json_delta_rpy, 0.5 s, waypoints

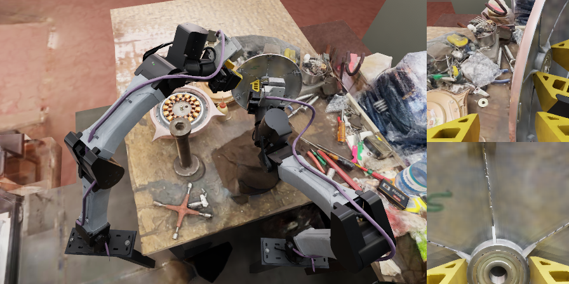R 409 -178 322, 99 -4 12, -4 -100 -1, 41. L 415 -82 358, 46 -76 -46, -86 -50 -4, 39. Camera -112 -40 874, 50 1 -87, 5 -100 2

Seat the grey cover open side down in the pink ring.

{"right": {"position": {"x": 0.8, "y": -0.7, "z": -3.1}, "rotation": {"roll": -0.2, "pitch": 0.3, "yaw": 0.0}, "grip": 0.66}, "left": {"position": {"x": -2.1, "y": -2.7, "z": 1.7}, "rotation": {"roll": 0.1, "pitch": -0.1, "yaw": 0.4}, "grip": 0.00}}
